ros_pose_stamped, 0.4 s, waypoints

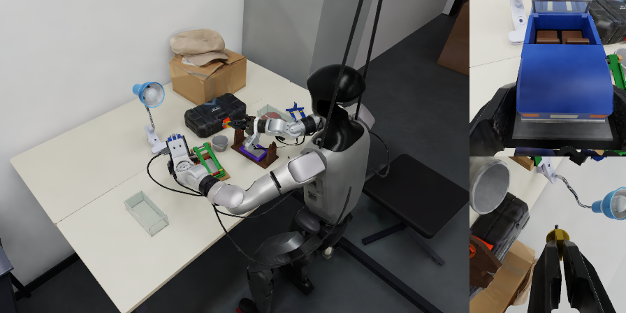R 393 27 137, 87 44 -19, -9 53 84, 5. L 413 248 101, 76 -45 -46, -45 -88 13, 70. Camera -321 718 961, 50 -50 -71, -70 -71 0
right_pose: {position: {x: 0.3928, y: 0.0270, z: 0.1373}, orientation: {x: 0.214, y: 0.742, z: 0.434, w: 0.464}}
right_gripper: {position: 0.0054}
left_pose: {position: {x: 0.4132, y: 0.2480, z: 0.1007}, orientation: {x: 0.838, y: -0.166, z: 0.490, w: 0.174}}
left_gripper: {position: 0.0702}

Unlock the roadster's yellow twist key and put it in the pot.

right_pose: {position: {x: 0.4080, y: 0.0321, z: 0.1278}, orientation: {x: 0.217, y: 0.781, z: 0.364, w: 0.459}}
right_gripper: {position: 0.0000}
left_pose: {position: {x: 0.4072, y: 0.2689, z: 0.0532}, orientation: {x: 0.835, y: -0.182, z: 0.505, w: 0.123}}
left_gripper: {position: 0.0287}
